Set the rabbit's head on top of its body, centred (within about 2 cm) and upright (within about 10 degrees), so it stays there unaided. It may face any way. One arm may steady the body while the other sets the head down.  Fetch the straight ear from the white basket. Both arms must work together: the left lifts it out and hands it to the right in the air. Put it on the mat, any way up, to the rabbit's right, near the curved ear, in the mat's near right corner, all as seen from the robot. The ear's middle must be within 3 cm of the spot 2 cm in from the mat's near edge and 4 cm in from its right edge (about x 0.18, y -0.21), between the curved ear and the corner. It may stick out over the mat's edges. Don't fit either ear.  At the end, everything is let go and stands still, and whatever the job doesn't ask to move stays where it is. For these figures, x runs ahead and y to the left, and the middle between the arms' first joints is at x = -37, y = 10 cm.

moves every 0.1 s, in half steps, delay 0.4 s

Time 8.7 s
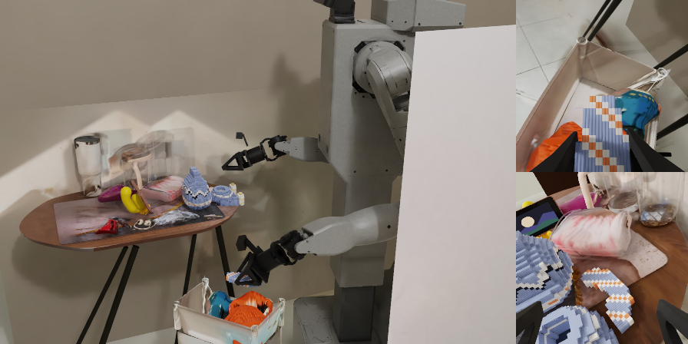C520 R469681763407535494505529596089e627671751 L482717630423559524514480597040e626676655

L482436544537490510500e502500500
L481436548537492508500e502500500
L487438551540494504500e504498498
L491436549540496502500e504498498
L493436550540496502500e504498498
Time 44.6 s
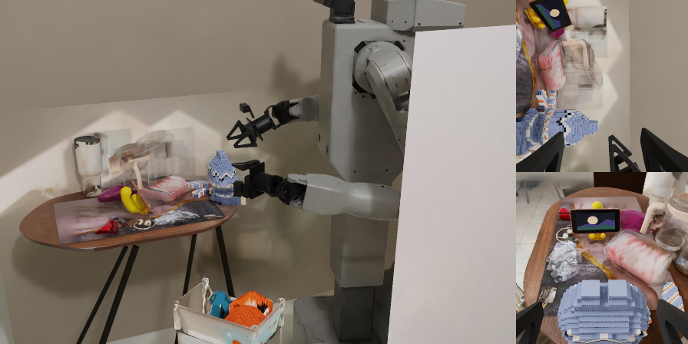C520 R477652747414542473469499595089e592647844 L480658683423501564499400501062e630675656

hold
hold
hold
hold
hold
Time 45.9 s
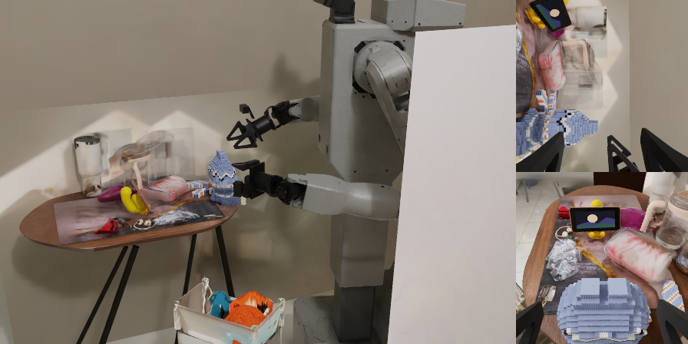C520 R477653747414543473469499595089e592647844 L480658683423501564499400501062e630675656

done
